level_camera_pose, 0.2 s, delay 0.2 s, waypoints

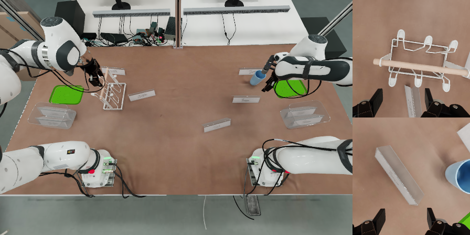R 572 764 498, -1 100 1, 56 0 83, 69. L -449 669 485, -5 100 2, -14 -3 99, 70. Camera 936, -1 94 35, 100 1 0
R643691374499600501556500583069 L388667371495600502486497599070

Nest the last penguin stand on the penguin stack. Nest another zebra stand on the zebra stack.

R631699376500600500522500598070 L407677379500600500485500599070
